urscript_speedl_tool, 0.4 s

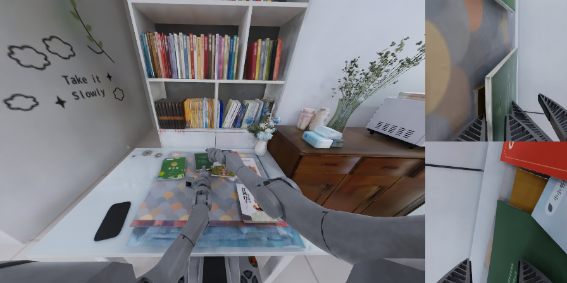R -30 563 794, -34 51 79, 20 86 -47, 49. L -47 581 638, -3 30 95, 0 -95 30, 18. Base. Camera 610, 1 49 87, 100 -2 0

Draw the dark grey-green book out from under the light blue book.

speedl(in_tool([0.001, -0.006, -0.002, 0.01, 0.00, 0.00]), a=5) # right
rq_move(149) # right
speedl(in_tool([0.000, -0.005, 0.007, -0.01, 0.00, 0.01]), a=5) # left
rq_move(242) # left
set_base([0.000, 0.000, 0.000])
